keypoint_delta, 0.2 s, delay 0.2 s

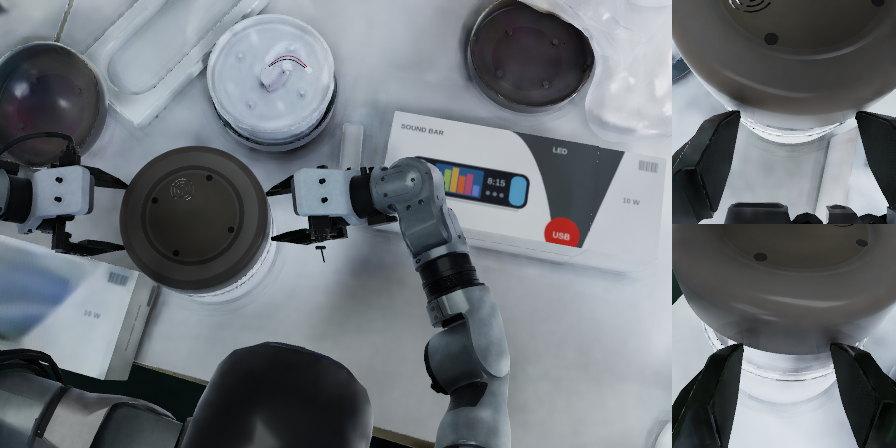R -68 835 193, -89 45 -8, -11 -3 99, 47. L -254 823 187, 73 68 -1, 0 -1 -100, 67. Camera 978, 0 98 21, 100 0 0

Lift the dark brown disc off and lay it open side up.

R493498498499497501497496492 L502499501503498507504495498
